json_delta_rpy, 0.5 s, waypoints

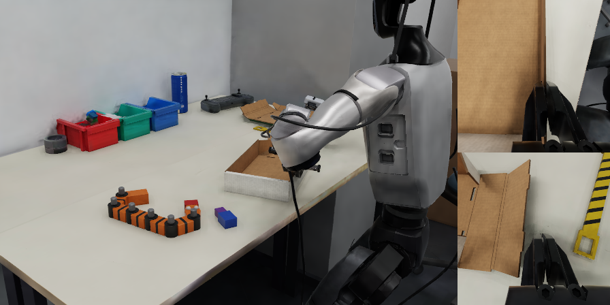R 319 -202 29, 63 26 -73, 37 -93 -2, 2. L 194 65 39, 19 -61 -77, -96 -29 0, 2. Camera -319 966 478, 58 -73 -35, -78 -62 0

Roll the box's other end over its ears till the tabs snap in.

{"right": {"position": {"x": 2.4, "y": -0.3, "z": 3.5}, "rotation": {"roll": 0.6, "pitch": -0.5, "yaw": -0.2}, "grip": 0.02}, "left": {"position": {"x": 0.2, "y": 0.0, "z": 0.0}, "grip": 0.00}}
